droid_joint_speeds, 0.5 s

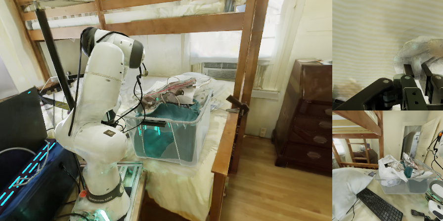R joints 65 32 38 -130 -81 158 95, 538 179 42, 33 0 -94, 21 97 7, 10. Camera -405 -271 657, 89 7 -46, 5 -100 -6

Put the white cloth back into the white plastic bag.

[-0.27, -0.28, 0.33, -0.13, 0.56, -0.07, -0.45, 1.00]
